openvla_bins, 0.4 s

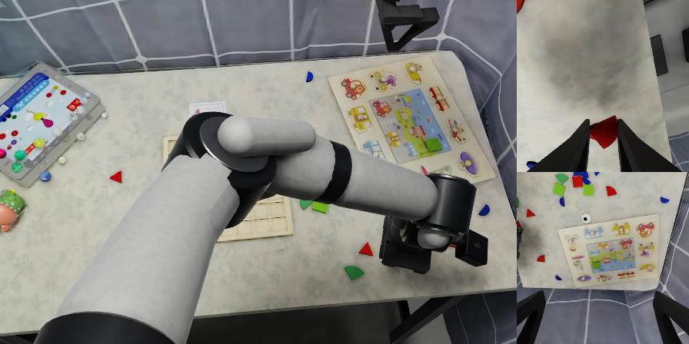R 167 -201 674, 1 47 88, -10 -88 47, 89. L 217 132 824, 0 48 88, -24 85 -46, 22. Camera 837, 0 -46 -89

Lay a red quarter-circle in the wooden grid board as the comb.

128 128 128 128 128 128 253 87 108 135 129 154 174 50
